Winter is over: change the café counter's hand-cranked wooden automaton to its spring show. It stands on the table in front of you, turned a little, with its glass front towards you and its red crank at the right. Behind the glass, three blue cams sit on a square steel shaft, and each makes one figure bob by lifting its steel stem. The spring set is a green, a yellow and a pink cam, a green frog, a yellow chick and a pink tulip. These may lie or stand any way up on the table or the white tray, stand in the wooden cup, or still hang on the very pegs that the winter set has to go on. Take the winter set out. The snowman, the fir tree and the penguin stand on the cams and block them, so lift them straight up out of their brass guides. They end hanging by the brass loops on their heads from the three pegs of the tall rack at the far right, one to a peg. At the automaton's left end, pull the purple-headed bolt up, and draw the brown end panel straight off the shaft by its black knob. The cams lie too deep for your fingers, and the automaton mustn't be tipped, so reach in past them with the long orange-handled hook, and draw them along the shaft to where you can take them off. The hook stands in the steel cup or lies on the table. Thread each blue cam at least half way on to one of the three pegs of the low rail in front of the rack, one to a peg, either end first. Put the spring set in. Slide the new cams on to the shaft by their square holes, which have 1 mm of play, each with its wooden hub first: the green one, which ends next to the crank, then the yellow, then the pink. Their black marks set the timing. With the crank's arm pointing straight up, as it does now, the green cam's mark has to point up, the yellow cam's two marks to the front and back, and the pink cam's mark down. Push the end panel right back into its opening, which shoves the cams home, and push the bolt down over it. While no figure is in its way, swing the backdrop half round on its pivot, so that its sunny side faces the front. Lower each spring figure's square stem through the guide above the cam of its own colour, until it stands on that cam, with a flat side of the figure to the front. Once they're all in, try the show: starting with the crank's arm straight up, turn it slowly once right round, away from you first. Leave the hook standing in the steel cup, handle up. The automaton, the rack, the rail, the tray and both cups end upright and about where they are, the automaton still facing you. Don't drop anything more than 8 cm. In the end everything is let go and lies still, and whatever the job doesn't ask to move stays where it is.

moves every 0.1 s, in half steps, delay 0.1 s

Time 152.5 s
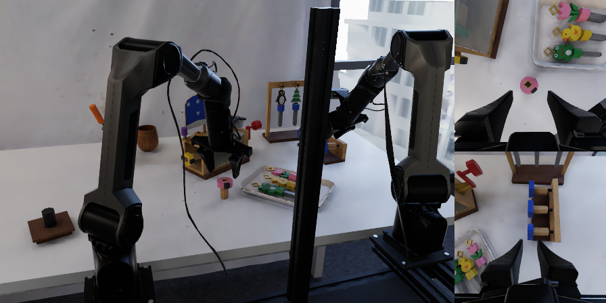C523 R577607531472585546592510537027 L494609476510598514588498453066

L504544517
L505540514
L504538507
L503528503
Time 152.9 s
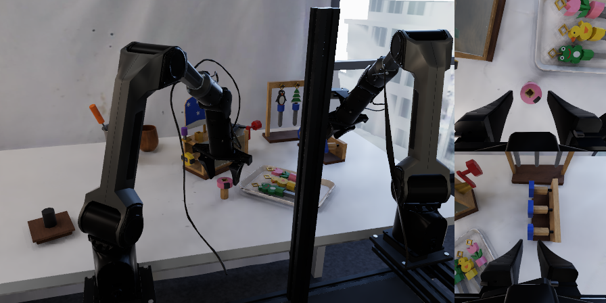C523 R577607531472585546592510537027 L495616478510598515588498453066

L502522500
L502514499
L500508498
L501506496
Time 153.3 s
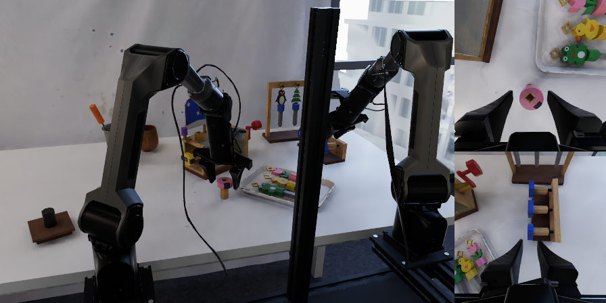C523 R577607531472585546592510537027 L495618479510598515588498453066

L501506496
L501504496502498500460
L501504496500498500460
L500504498500500500460
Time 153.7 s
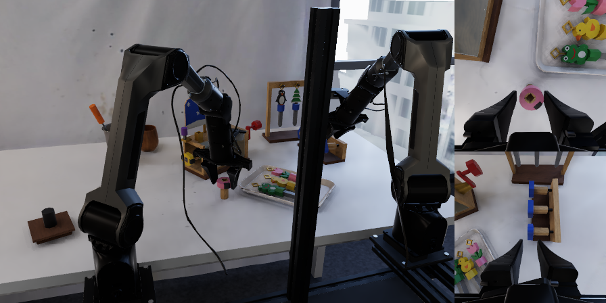C523 R577607531472585546592510537027 L495619479510598515588498453047

L500502498500500500460
L500502498500500500460
L500502498500500500460
L500490498502496500490
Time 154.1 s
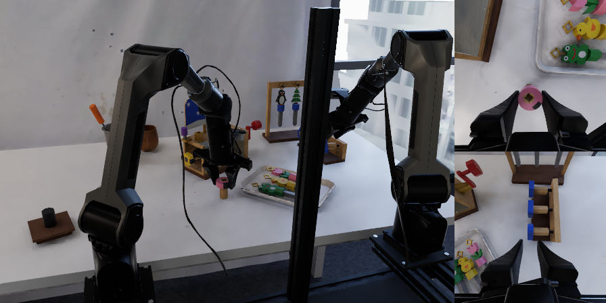C523 R577607531472585546592510537027 L495619479510598515588498453042

L500478498500494500490
L495476495500472500490
L490476489500452500490
L488478489500434498490
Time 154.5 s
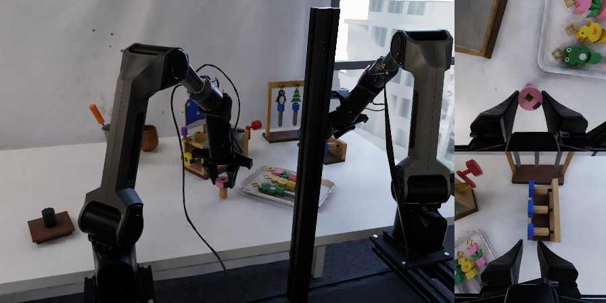C523 R577607531472585546592510537027 L494618478509598516593497462042

L485484486498426500490
L483486486498422500490
L483486484498422500490
L481490483500422500490
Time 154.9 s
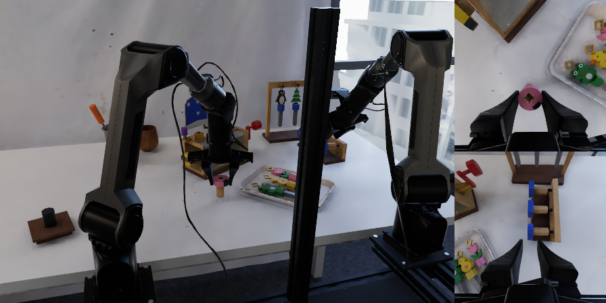C523 R577607531472585546592510537027 L492616475502598518600497503042

L481494483498422500490
L481496485498422501490
L481498485498422501490
L481498485498426501490
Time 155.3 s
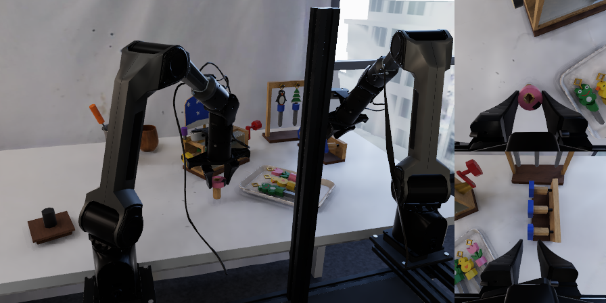C523 R577607531472585546592510537027 L490616472495598517589496546042

L484498488500432502490
L490498491500448502490
L493498496500460502490
L496496499500478502490
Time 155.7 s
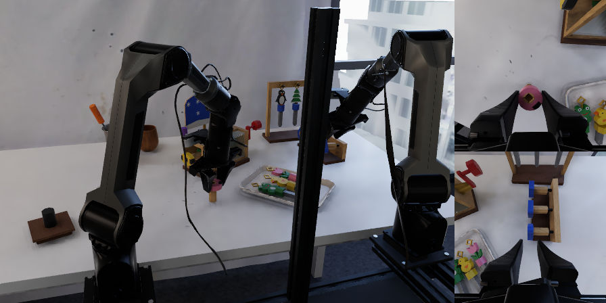C523 R577607531472585546592510537027 L489617468490598514567497574042

L498494501501490502490
L498492501
L500492502
L500492502
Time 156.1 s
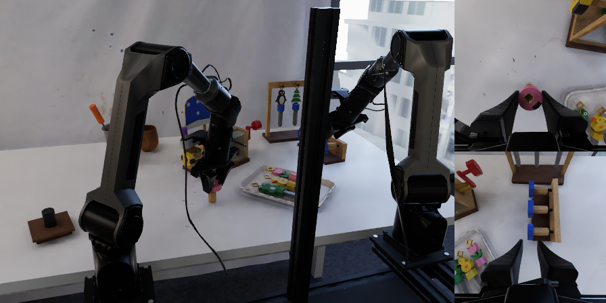C523 R577607531472585546592510537027 L489617468489598513561496579042

L500492502
L500492502
L500494502
L500496502
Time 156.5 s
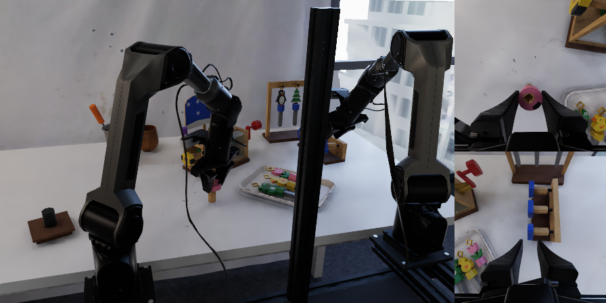C523 R577607531472585546592510537027 L488617468488598513561497579042

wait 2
L500502500
L500506500
L500510500
L502512500
L502514500
L500516498
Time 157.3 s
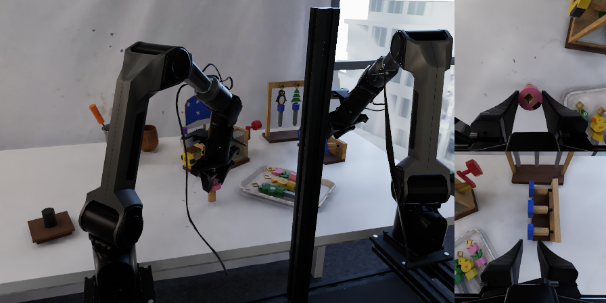C523 R577607531472585546592510537027 L488617468487598513561497579042

L499514498
L499512498
L499512498500500500529
L499512496498500500529
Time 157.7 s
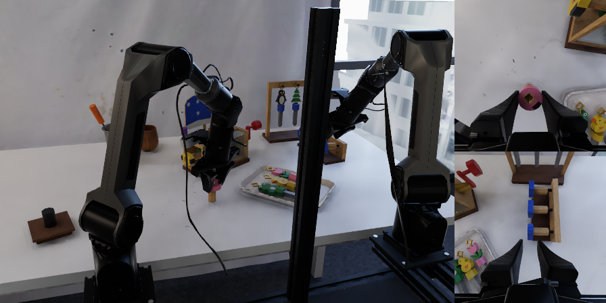C523 R577607531472585546592510537027 L489617469487598514561497579044

L499512496498500500524
L499510496498500500505
L499508498
L500504498
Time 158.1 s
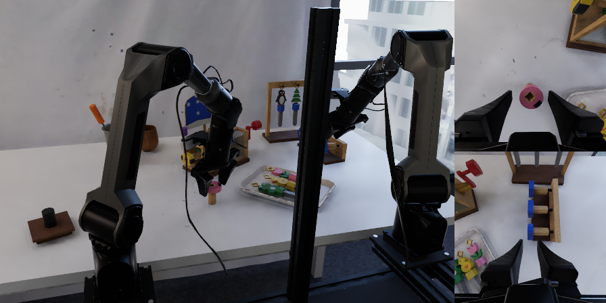C523 R577607531472585546592510537027 L488618468487598514561497579070

hold
L499490498496492491500
L499482498492486482500
L499480498484472463500
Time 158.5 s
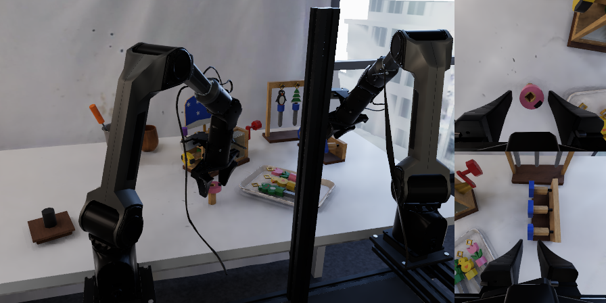C523 R577607531472585546592510537027 L488619468489599512560497580070

L499478504481460450500
L499478504477454443500
L501480504476454439500
L501480502477458441500
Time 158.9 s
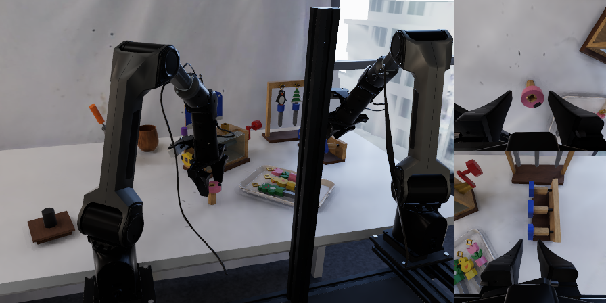C523 R577607531472585546592510537027 L488617468513599501539494592070

L502480500478460445500
L503484497482470456500
L505488497483478467500
L505494495490488481500
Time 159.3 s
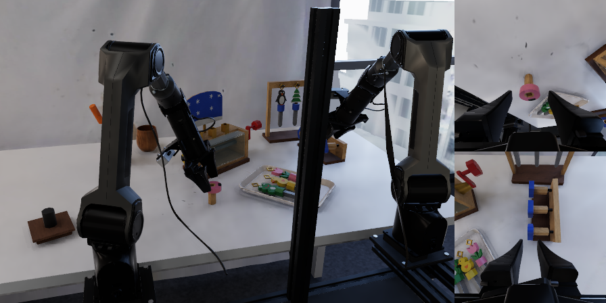C523 R577607531472585546592510537027 L488615469540591497516496599070

L503496495494494490500
L501496494497498495500
L501496496
L500496498
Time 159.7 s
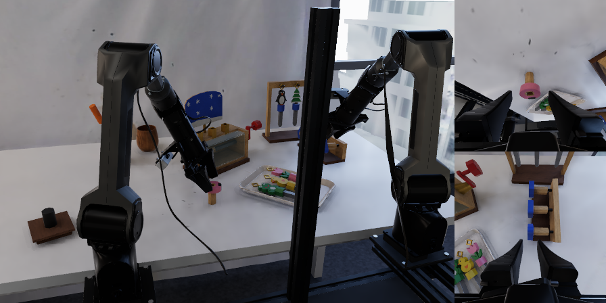C523 R577607531472585546592510537027 L489615468545589496512498599070

L500496498
L500496498
hold
hold
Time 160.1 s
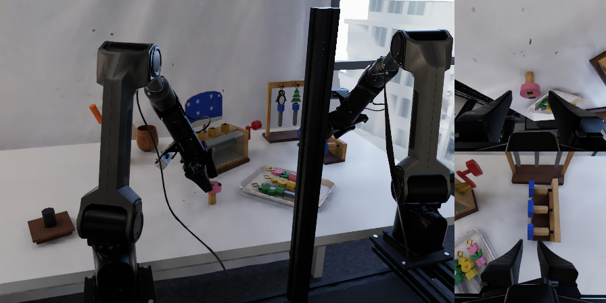C523 R577607531472585546592510537027 L489614468546589496512498599070

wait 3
L504506499
L511512498
L515520499498500500500
L515526499
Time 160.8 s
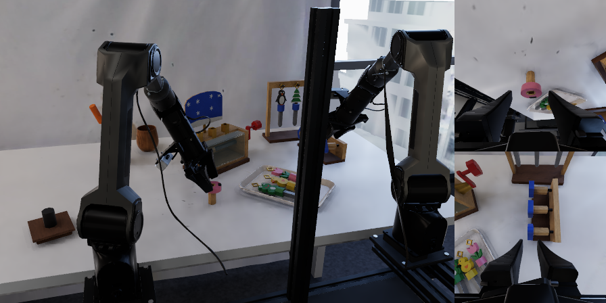C523 R577607531472585546592510537027 L489615468547588496511499599070

L515524499
L512520501
L510514500
L506510499
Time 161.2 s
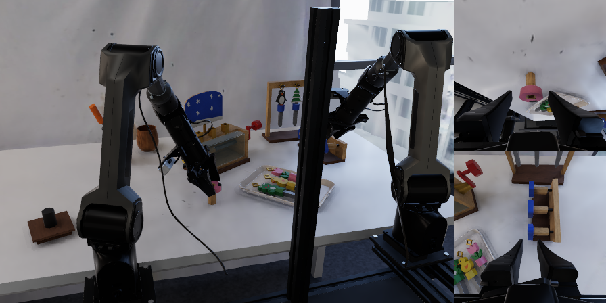C523 R577607531472585546592510537027 L491617468547588495511500599070

L506508499500502500460
L504508501500502500460
L504508501502500500460
L504506501502500500460
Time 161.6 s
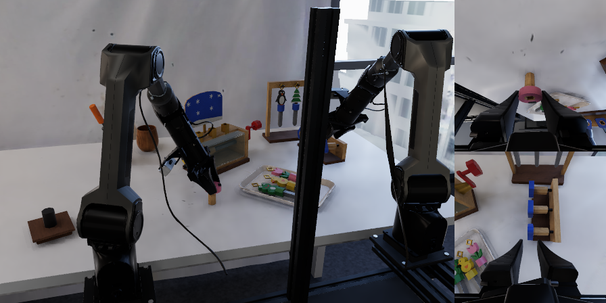C523 R577607531472585546592510537027 L491618468547588495511500599042

L504506501500500500460
L502506499500500500460
L502490499
L500474500
L496462501509506506490
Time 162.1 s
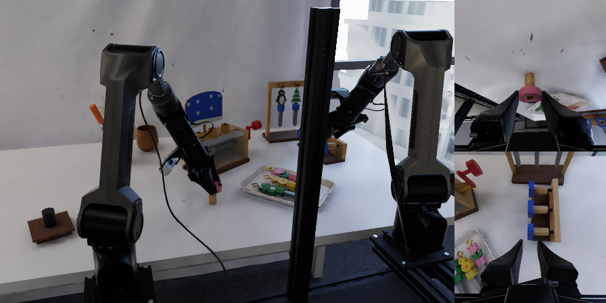C523 R577607531472585546592510537027 L491618468547588495511499599042

L491450504516512512490
L483460512534526523490
L472474520546536532490
L467488525555544538490
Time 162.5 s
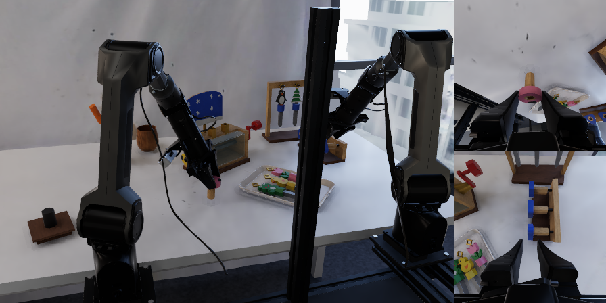C523 R577607531472585546592510537027 L490614468541591500520491598042

L462494528556548539490
L460496529554552540490
L460494529554554540490
L459492531552556540490
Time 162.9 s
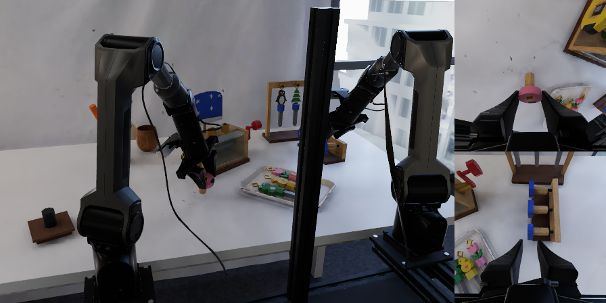C523 R577607531472585546592510537027 L484615471524596517549473583042

L461490532552556540490
L461488534550558539490
L462488536550560539490
L462486538549562537490
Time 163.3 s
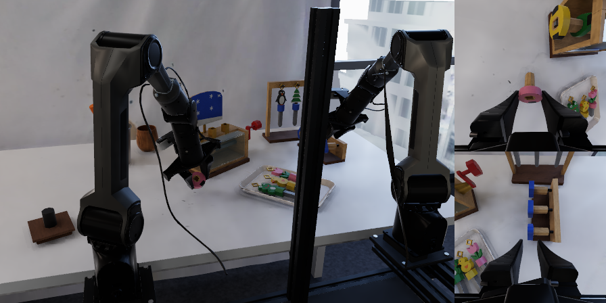C523 R577607531472585546592510537027 L477617475512593536578469554042

L464484539549562537490
L461484540547562536490
L457484541547562536490
L455484542547564534490
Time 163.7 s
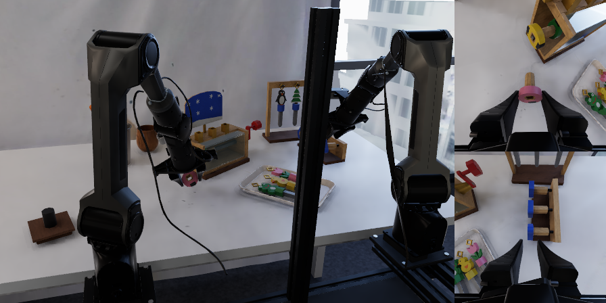C523 R577607531472585546592510537027 L471618480511584553596478516042

L455486540546566532490
L455490540545568527490
L458492539545568525490
L456492539548568522490
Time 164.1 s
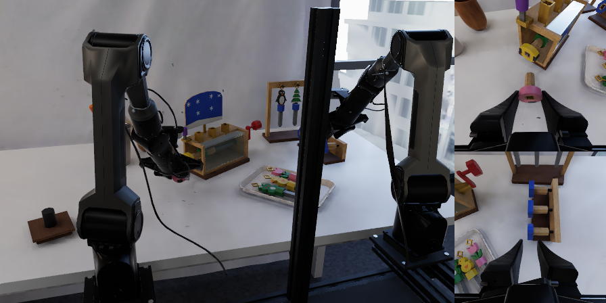C523 R577607531472585546592510537027 L463618487520573566597495476042

L456490539549568518490
L456490537551568510490
L458486537554568507490
L476482537545554503490
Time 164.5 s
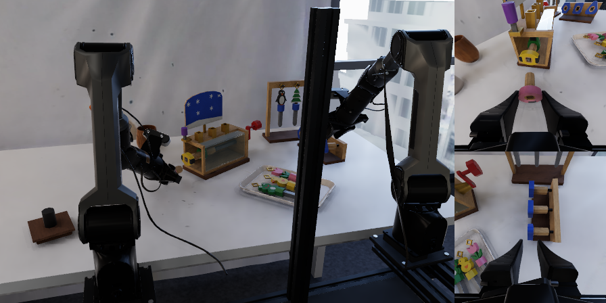C523 R577607531472585546592510537027 L456619493541558571582512443042

L493480535534538502490
L509482531520520501490
L516482529513510499490
L510484519506504499490
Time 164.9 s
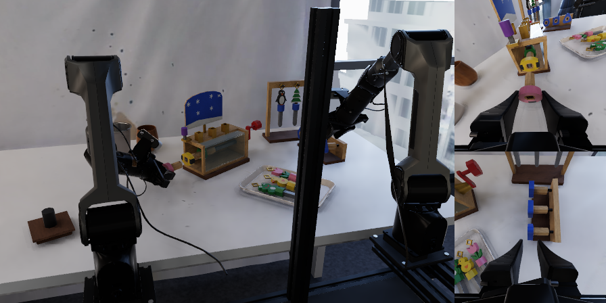C523 R577607531472585546592510537027 L455618498555547569569522431042

L505486514506502499490
L500486510
L498486510
L498486510
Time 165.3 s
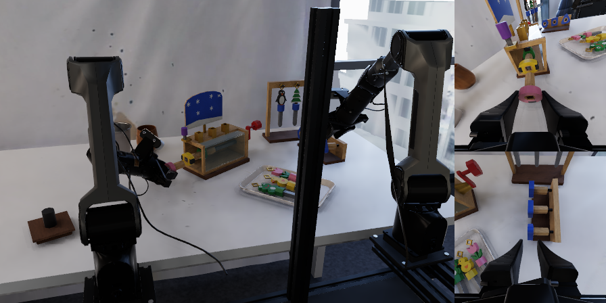C523 R577607531472585546592510537027 L456618499556546569568523430042

L498486510
L498486510
L496490507
L497494503
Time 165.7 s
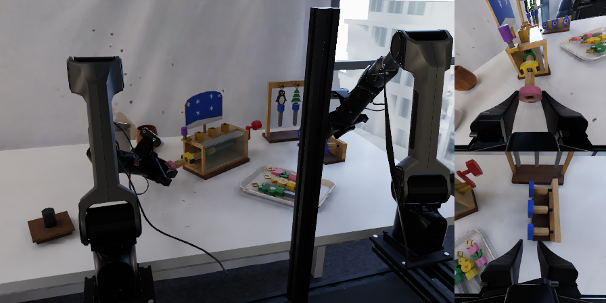C523 R577607531472585546592510537027 L456617500556545570568523430042

L498496501
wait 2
L502496500
L506494501
L507494504498502500490
L507494504
